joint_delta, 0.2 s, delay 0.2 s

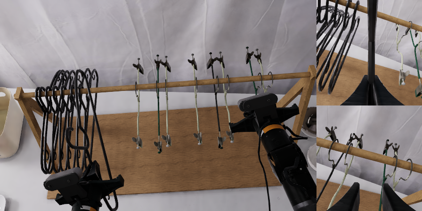R joints 12 95 -92 -18 27 8, 489 -153 383, 91 16 -38, 25 -94 21, 25. L joints -45 54 -53 61 55 -88, 290 240 368, 92 14 -36, 24 -93 27, 3. Camera 10 -1 1075, 55 12 -83, 10 -99 -8

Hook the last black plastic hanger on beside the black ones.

R403541493701462371501 L389428597554591483497
